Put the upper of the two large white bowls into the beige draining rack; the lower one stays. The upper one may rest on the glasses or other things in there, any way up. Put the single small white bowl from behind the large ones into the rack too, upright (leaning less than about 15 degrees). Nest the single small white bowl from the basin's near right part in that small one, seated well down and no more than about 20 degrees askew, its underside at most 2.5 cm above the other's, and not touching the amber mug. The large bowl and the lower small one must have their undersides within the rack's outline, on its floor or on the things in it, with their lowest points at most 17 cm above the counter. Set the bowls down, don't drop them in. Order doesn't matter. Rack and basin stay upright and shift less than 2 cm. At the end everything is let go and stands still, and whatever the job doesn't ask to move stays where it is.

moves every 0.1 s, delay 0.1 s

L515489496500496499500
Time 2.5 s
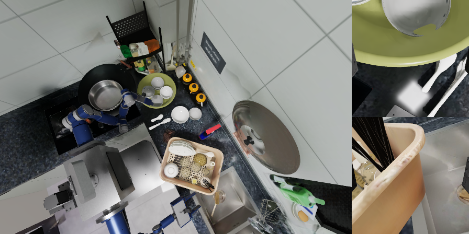C575 R536797184583536542534528410086e410783117 L443799361528595513589479460087e400784320

R503499498 L531479490499493498500
R503499498 L528484490500495497486
R501499499 L518493493500496498486
R501499499 L513498494499497499494
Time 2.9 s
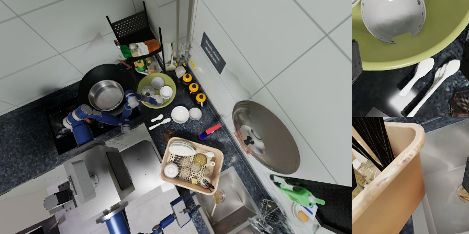C575 R536797184583536543534528410086e410783117 L453793359529594517592477467076e407780319

R502499499 L514498494499497499500
R502499499 L514497494499497499500
R502498499 L513497494499497499500
R501499499 L509498495
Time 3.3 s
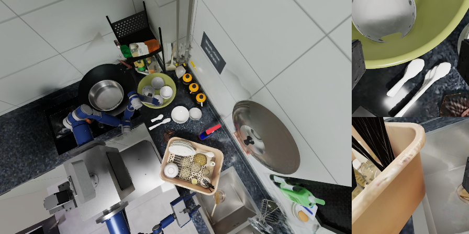C575 R536797184583536543534528410086e410783117 L458792358529594518593476472073e409778317

R501499499 L510500495500498499472
R502499499 L513502495500496498473
R502499498 L514503494499496498489
R502499498 L513503494499497499500
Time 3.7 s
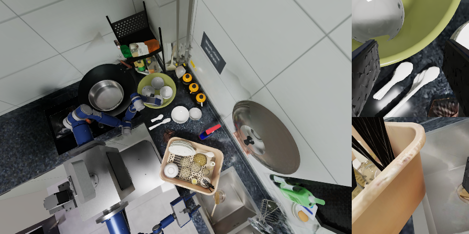C575 R536797184583536543534528410086e410783117 L463791357531593520594474476048e411777314

R502499499 L513503494499496499500
L514502494499496498500
R501499499 L511502494
R501499499 L510503494499498499477
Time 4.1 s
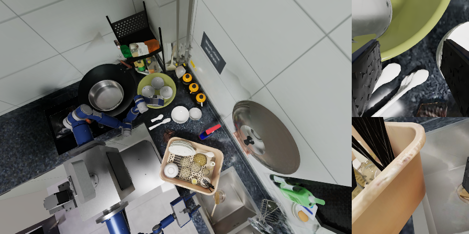C575 R536797184583536543534528410086e410783117 L469792355531593521594472481046e412776312

R502499499 L511505494499497499477
R502499499 L513506494499496499490
R502499498 L513506494499496499500
R502498499 L512505494
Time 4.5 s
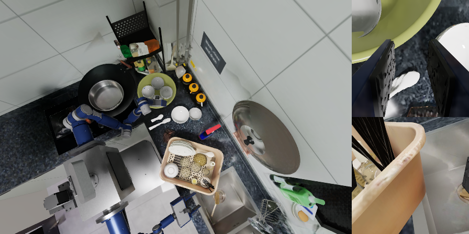C575 R536797184583536543534528410086e410783117 L474794354532592523595471486024e413776309

R501499499 L511505495500498499500
L510504495500497499500
R502499499 L505503495
R502499499 L504504496
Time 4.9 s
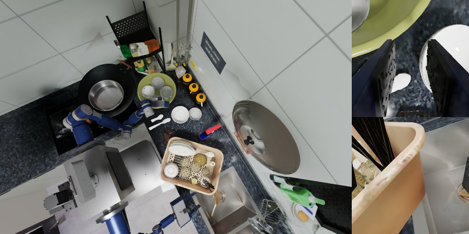C575 R536797184583536543534528410086e410783117 L478795353532592525595470490023e413776307

R502499499 L505506496
R501499499 L505506496
R501499499 L504506496
R502499499 L504506497
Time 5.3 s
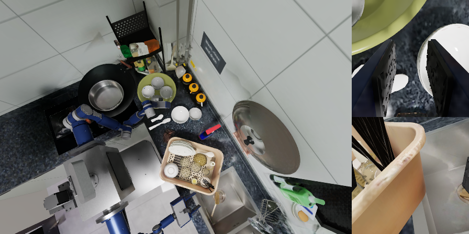C575 R536797184583536543534528410086e410783117 L480797353532591525595470490023e413776307

R502499498 L504506497499499500500
R502499499 L504505496
R501499499 L503504496
R501499499 L502504496
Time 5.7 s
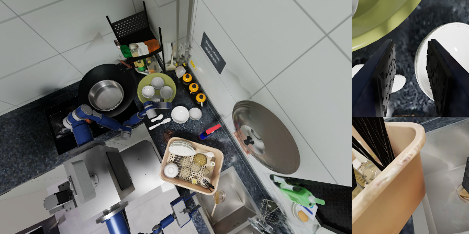C575 R536797184583536543534528410086e410783117 L482799352532591525595470490023e413776306

R502499499 L502504496
R502499499 L502503497
R502499499 L502503497
R502499498 L502503497
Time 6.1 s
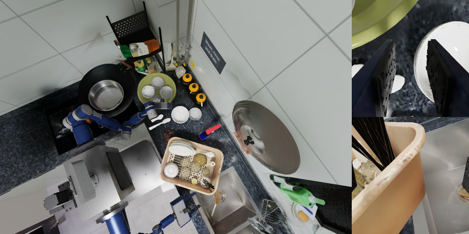C575 R536797184583536543534528410086e410783117 L482800352532591525595470491023e412776306

R501498499 L502503497
L502502497
R502499499 L502502497
R502499498 L501503497499499499500
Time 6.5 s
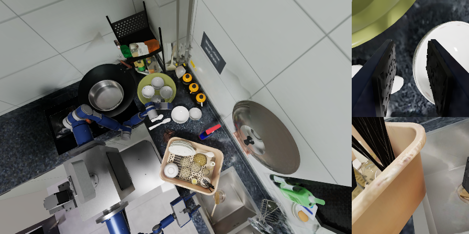C575 R536797185583536543534528410086e410783117 L483801352532591525595470491023e412776306

R502499498 L501503497
L501503496
L502502497
L502503497
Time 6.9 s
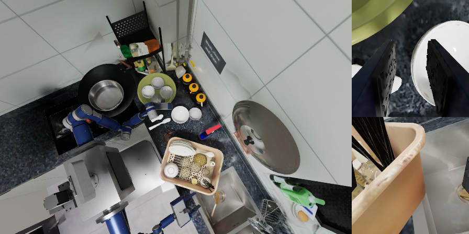C575 R536797184583536543534528410086e410783117 L484801351532591525595469491023e412777305

L502503497
L501502497
L501501497
L500501497
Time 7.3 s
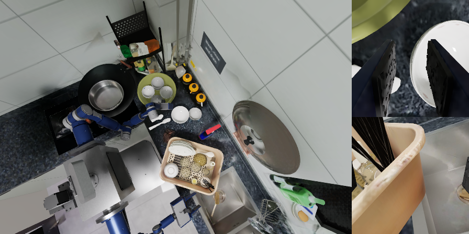C575 R536796184583536542534528410086e410783117 L484802351532591525595469491023e412777305

L500501497
L500501497
L500501497
L500501497
L500501498
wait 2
L502505495497501500500
L503510492494502501500
L504512492493502501500
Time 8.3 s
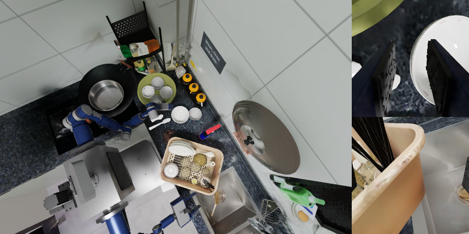C575 R536796184583536542534528410086e410783117 L485805349531593521595470492023e412776305

L505511492493502500500
L504509493494502500500
L504510493494502500500
L504511493493502501500
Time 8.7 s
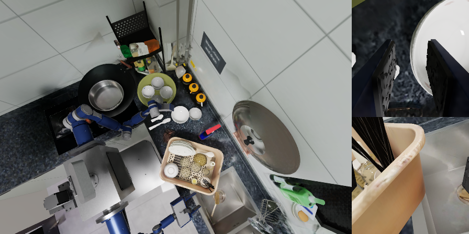C575 R536796184583536542534528410086e410783117 L486809347532594512595469492023e413776306

L504512493493502501500
L505511493493503500500
L503508494494502500500
L503509496497501500500
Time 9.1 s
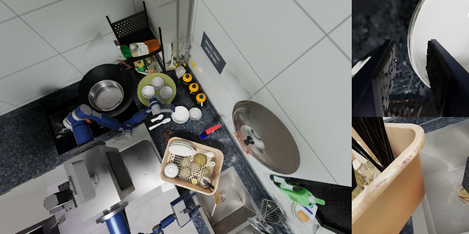C575 R536796184583536542534528410086e410783117 L488814343531595501595469492023e414775307

L504512497
L504513498
L504513498499500500500
L505514497
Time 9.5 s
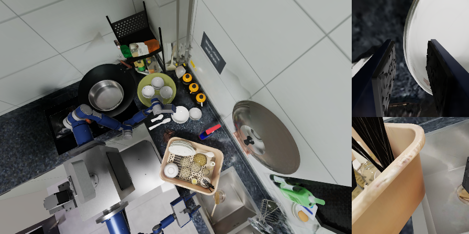C575 R536796184583536542534528410086e410783117 L490818343532595500595469491023e413775307

L503510498
L501505499
L501504499
L501502499499500500477
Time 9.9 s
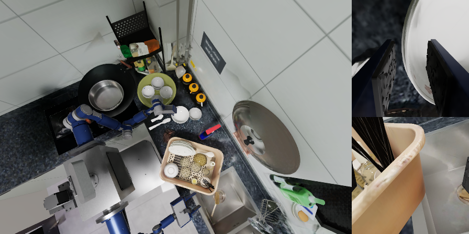C575 R536796184583536542534528410086e410783117 L491821342532595499594468491023e413776307

L500501499499500500477
hold
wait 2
L502495499
L504491500
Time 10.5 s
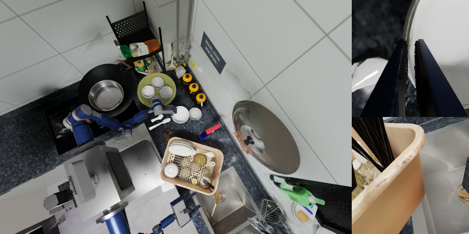C575 R536796184583536542534528410086e410783117 L491822342531595499595469492005e413775307

L505485500
L504480500
L503473500
L502467499
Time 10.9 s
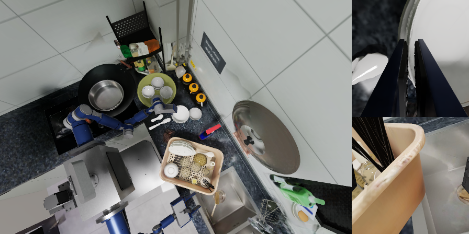C575 R536796184583536542534528410086e410783117 L492816342530595498595470492004e415773308

L501479500
L501494500
hold
hold
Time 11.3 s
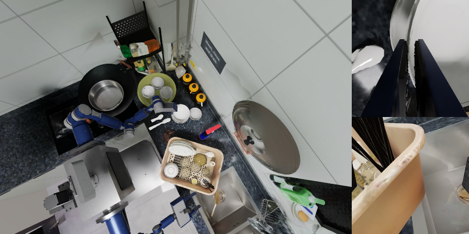C575 R536796184583536542534528410086e410783117 L492809342530595498595470492004e418770308

hold
L504484483499503498497
L507468467497506496497
L508462460497507495497
L508462460497506495497
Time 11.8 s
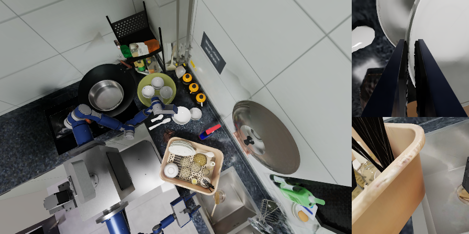C575 R536796184583536542534528410086e410783117 L494801333533594494593466488004e420768304

L508463459497506495497
L508462460497507495497
L508462460497507495497
L509462459497506495497
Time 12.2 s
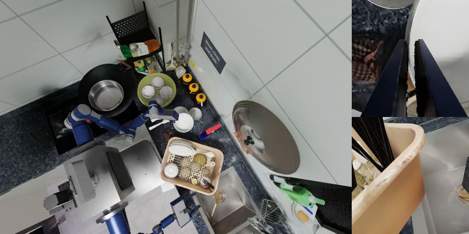C575 R536796184583536542534528410086e410783117 L497785316539591487589459481004e424762297

L509463459497506495497
L509463460497507495497
L505478477499504497497
L502493493
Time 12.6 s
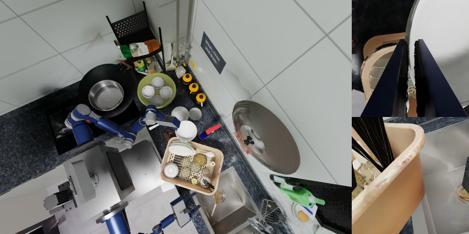C575 R536796184583536542534528410086e410783117 L500771300543588479584452475004e427755290

hold
hold
hold
hold
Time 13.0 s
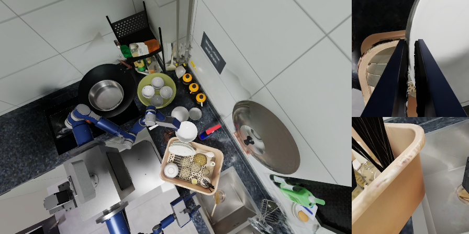C575 R536796184583536542534528410086e410783117 L500770300544588480584452476004e427754289

L502499496e501499500
L509497485e501499500
L517495469501501499497e501499500
L521495454501502498497e501499499
L521497441e501499498
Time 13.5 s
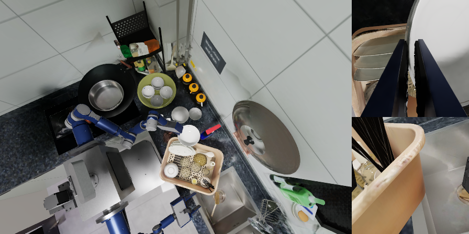C575 R536796184583536542534528410086e410783117 L506769291544587480584452475004e428754289

L517501432e501499497
L511507429e500499496
L505513430e500500496
L499517437500501501497e500500497
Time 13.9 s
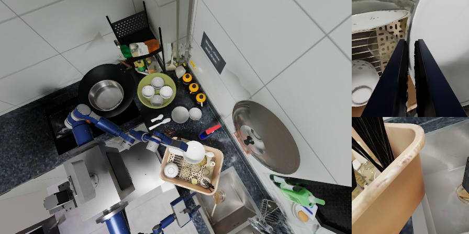C575 R536796184583536542534528410086e410783117 L512771258545587480583451474004e428753288

L495518447499500501497e500500497
L494516461499499501497e499500497
L495511478e500500498
L498504492e500499499
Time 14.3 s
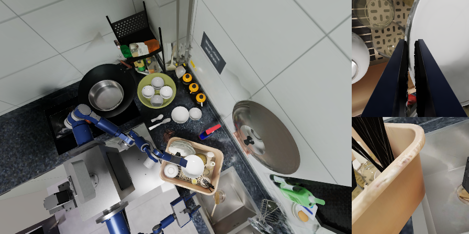C575 R536796184583536542534528410086e410783117 L510778241544587479584452475004e428754287

hold
hold
hold
hold
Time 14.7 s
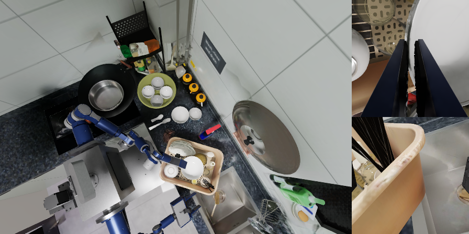C575 R536796184583536542534528410086e410783117 L509778241544587479584452475004e427755287

L502524503e494512505
L500570506e480538514
L493581506e475543515
L492544503e486522507
L498509500
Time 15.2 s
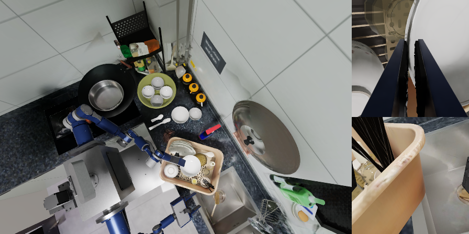C575 R536796184583536542534528410086e410783117 L508802243543588479584452475004e421766291

hold
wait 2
L500501500
L500502501
L501503501
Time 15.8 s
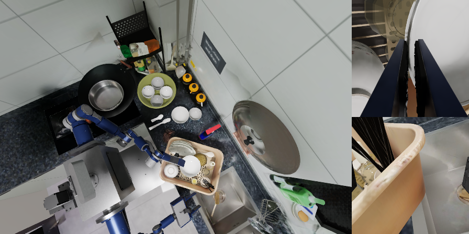C575 R536796184583536542534528410086e410783117 L508802242544587479584452475004e420767291

L500503500e495501488
L500502500e494502485
L500502500
L500503500
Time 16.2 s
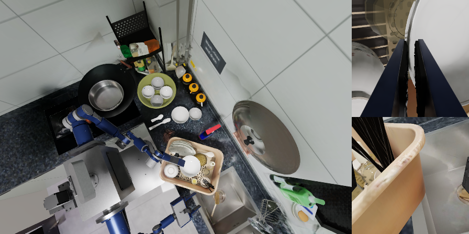C575 R536796184583536542534528410086e410783117 L508803242544587479584452475004e419768288

L500503500
L500503501
L500502501
L500502500
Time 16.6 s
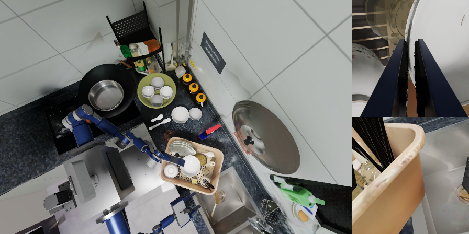C575 R536796184583536542534528410086e410783117 L508804243544587479584452475004e418768288

L500502500
L500503501
L500503501
L500503500
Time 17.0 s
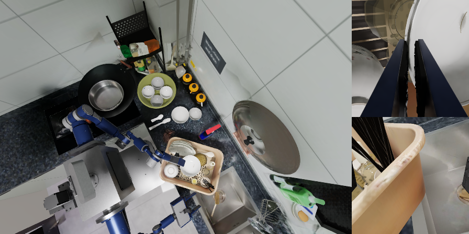C575 R536796184583536542534528410086e410783117 L509804243544587479584451475004e418769288

L500503500
L500503501
L499503501
L499503500
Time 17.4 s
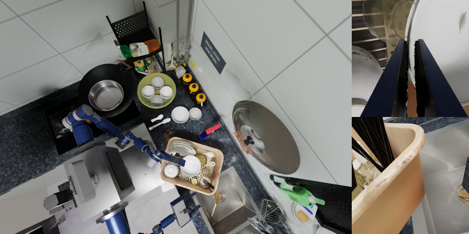C575 R536796184583536542534528410086e410783117 L509804243545587479583451475004e418769288

Le499499494
L500502500e498499492
L499503500
L499503500
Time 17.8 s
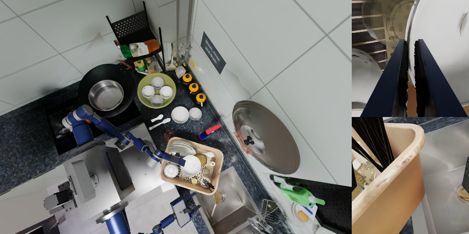C575 R536796184583536542534528410086e410783117 L510805243545587479583450474004e417769287

L499503501
L499503500
L499504500
L499504500
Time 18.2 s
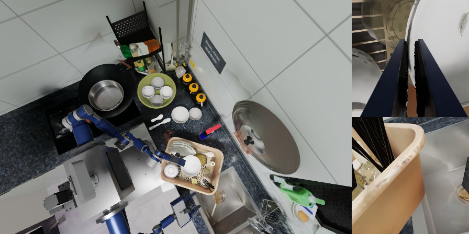C575 R536796184583536542534528410086e410783117 L510805243546586479583450475004e417769287

L499504500
L499504500
L500500500
L500500500
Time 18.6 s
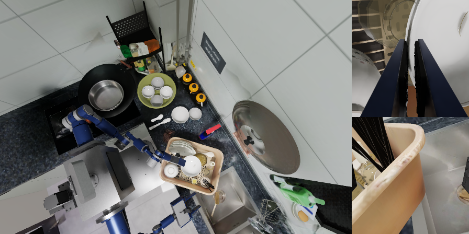C575 R536796184583536542534528410086e410783117 L510805242546586478583449475004e416770287

L499502500
L499501500
L498500501
L498499501
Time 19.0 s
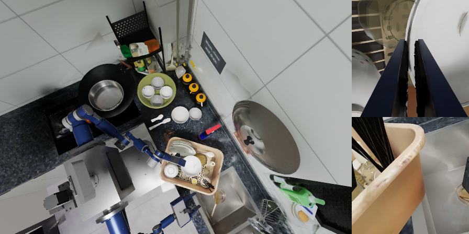C575 R536796184583536542534528410086e410783117 L510805242546586479583450475004e417769287

hold
hold
hold
L499501500500500500520
L499501500500500500520
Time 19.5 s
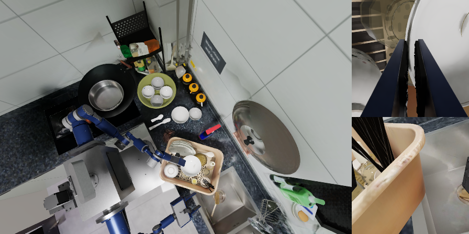C575 R536796184583536542534528410086e410783117 L510805243545586479583450475009e417769287

L499501500500500500509
hold
hold
hold
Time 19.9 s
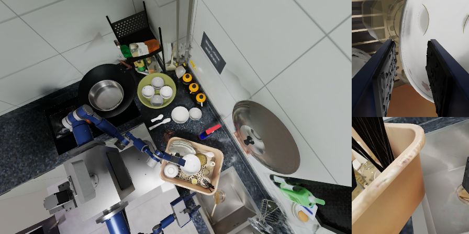C575 R536796184583536542534528410086e410783117 L510806243545587479583450475023e416770287

L495486503
L491472506
Re499500501 L494481504e503498503
L500480515499494500500
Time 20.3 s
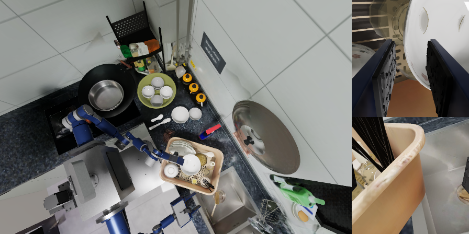C575 R536796184583536542534528410086e410783117 L507800244545587479583451475023e417769287

L502471529498488501500
L507466539497484502500
L509466543497482502500
L510466545497482502500
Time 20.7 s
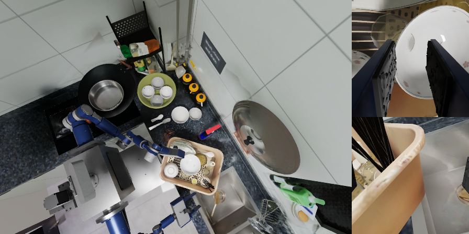C575 R536796184583536542534528410086e410783117 L508789257546587484588452493023e421765288

L510467545497482503500
L511466545497482502500
L511465545498482502500
L506479526499489501500
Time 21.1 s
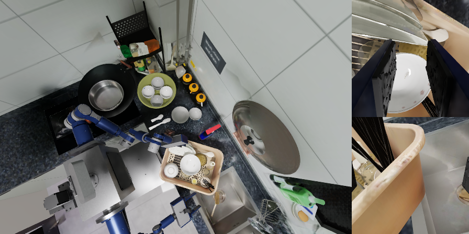C575 R536796184583536542534528410086e410783117 L513775276546589493588456519023e427757290

L502493506
hold
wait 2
L503505504500498501500e500500503
L511519517499492502500e502501510
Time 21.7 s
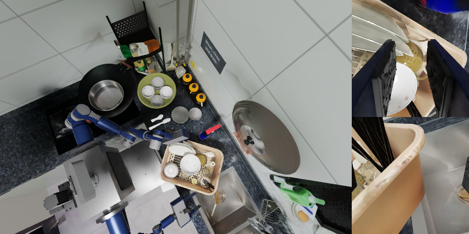C575 R536796184583536542534528410086e410783117 L514771281546589496586456525023e429753292

L519536533498484504500e502503520
L523550550498478505500e503502528
L523558564497474505500e503501534
L518561574496471505500e503499537
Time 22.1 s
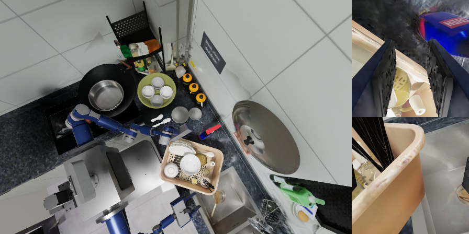C575 R536796184583536542534528410086e410783117 L522788296541591504579463548023e430754299

L511558576495470504500e502498536
L504550571495473502500e500497532
L500538558497479501500e499498525
L498522536498487501500e500497515
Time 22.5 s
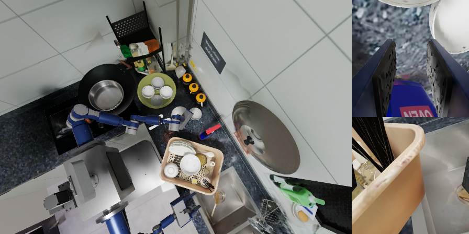C575 R536796184583536542534528410086e410783117 L526812326532594513554471579023e431754313

L499507515499495500500e500499506
L501500502
hold
hold
